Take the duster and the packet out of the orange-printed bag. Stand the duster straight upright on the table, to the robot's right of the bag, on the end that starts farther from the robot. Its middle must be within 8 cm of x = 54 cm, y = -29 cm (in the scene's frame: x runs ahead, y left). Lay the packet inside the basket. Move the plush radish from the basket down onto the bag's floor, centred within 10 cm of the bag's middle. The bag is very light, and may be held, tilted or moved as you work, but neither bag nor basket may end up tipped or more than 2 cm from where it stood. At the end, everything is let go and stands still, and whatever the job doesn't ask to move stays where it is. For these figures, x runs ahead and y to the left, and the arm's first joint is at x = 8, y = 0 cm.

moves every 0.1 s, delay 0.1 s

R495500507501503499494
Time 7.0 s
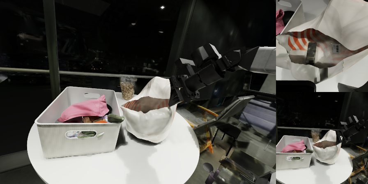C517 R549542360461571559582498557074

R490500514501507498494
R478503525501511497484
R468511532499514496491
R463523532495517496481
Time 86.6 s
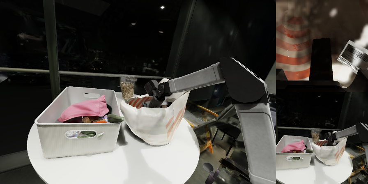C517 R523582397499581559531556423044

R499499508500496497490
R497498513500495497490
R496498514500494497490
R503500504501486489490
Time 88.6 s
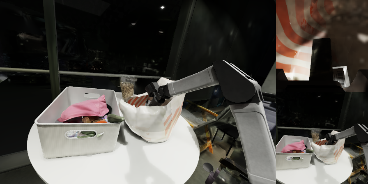C517 R529590395492581558596522482044

R504487500
R503492500
R502499499
R503504498
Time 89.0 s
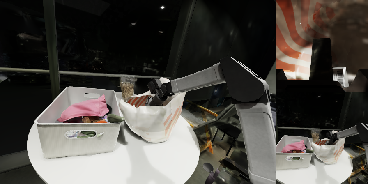C517 R529585396490580560596524484044

R503505498
R503505498
R502503499
R502503500
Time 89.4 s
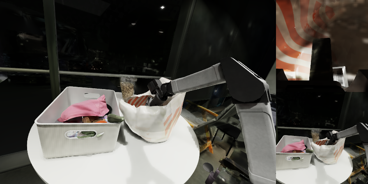C517 R530585395490580559596524484044

R502503500
R501502500
R501502500
R501502500
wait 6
R500503494497492496490
R500505487493483493490
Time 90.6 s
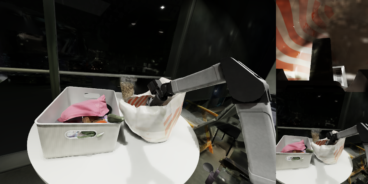C517 R530585395491580559596523484044

R498503482491478493490
R493500480490477496490
R489496480490482501490
R487494480490487504490
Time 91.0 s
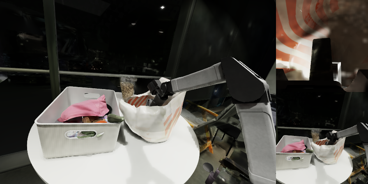C517 R532586391490585552599514497044

R485489481491494507490
R482485483492499509490
R480482485493505511490
R478478488494510512490
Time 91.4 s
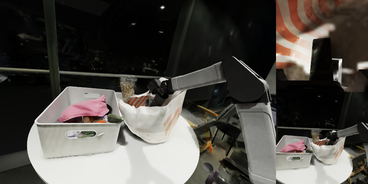C517 R531586387487588546599515499044

R476476492497514512490
R474474496499516512490
R474472501503517511490
R478471506506518509490
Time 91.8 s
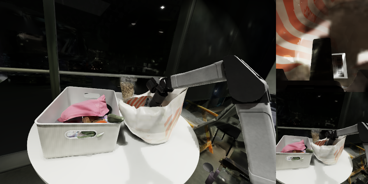C517 R527583385487589544597521486044

R481472509508516507490
R483472510509513506490
R487476508508509505490
R490480506506506505490
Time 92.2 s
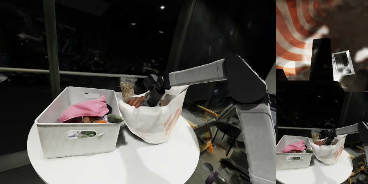C517 R523579386490586549593526474044

R492482505505504504490
R492482504505502504490
R492482504504501504490
R491482503504500504490
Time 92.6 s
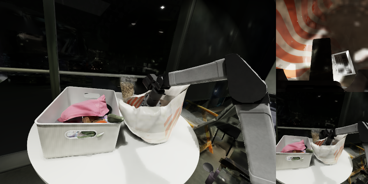C517 R523579387492586551592526471044

R491483503504500504490
R493485502503500504490
R496488502503500503490
R498493503
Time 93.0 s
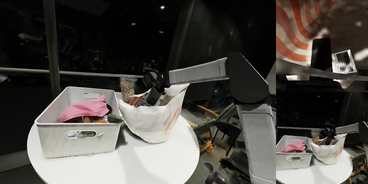C517 R521576387490584553591529471044

R499498502
R499501502
R499502502
R499502502
R499502502
R499502502
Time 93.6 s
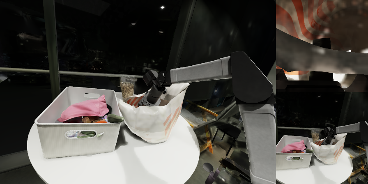C517 R521574387489584554591531472044

R499502501
R500502500
R500503500
R501503500
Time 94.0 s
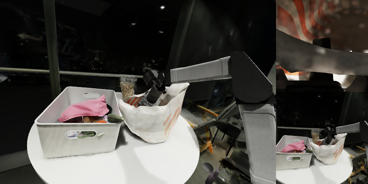C517 R520574388488583555591531472044

R501503499
R496497502502503500490
R492492506506507501490
R488487507505511504490
R485483508503513506490
R487482506498514509490
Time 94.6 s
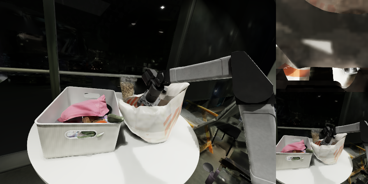C517 R518571389489581558588535468044

R493487501491515509490
R501498491484514506490
R505506483478513505490
R509509477474511505490
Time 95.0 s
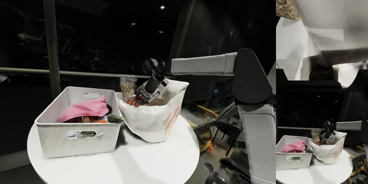C517 R513558393486577562577548458044

R513508475472511505490
R516502472473509506490
R516496469474508507490
R513490462475505508490
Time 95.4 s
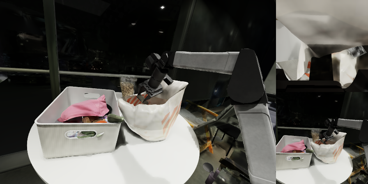C517 R515553391484584552567547443044

R509481456477504509490
R503469450483500508490
R500458447489497507490
R503449450498494504490
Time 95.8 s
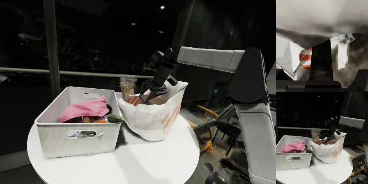C517 R517549383480590539562542433044

R504446452505492502490
R511449454504495504490
R518455458502498505490
R525468465498502505490
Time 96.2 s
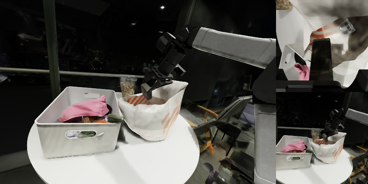C517 R516530371471585544561552441044

R526482469494504504490
R519500477491503501490
R513511485490502499490
R507516488490500497490
